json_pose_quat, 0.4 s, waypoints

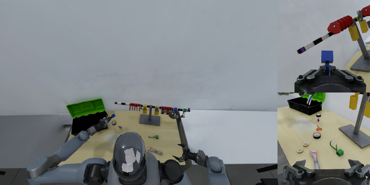R 184 -321 202, 47 67 -57, 82 -58 0, 103. L 492 250 224, 70 -70 -11, -67 -60 -44, 10. Camera -111 -51 1242, 68 2 -74, 0 -100 -3
{"right": {"position": [0.184, -0.321, 0.202], "rotation": [0.212, -0.787, -0.409, -0.411], "gripper": 0.103}, "left": {"position": [0.492, 0.250, 0.224], "rotation": [0.108, 0.607, -0.434, 0.657], "gripper": 0.010}}

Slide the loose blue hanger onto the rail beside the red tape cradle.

{"right": {"position": [0.184, -0.322, 0.202]}, "left": {"position": [0.560, 0.281, 0.229], "rotation": [0.075, 0.584, -0.247, 0.770], "gripper": 0.000}}
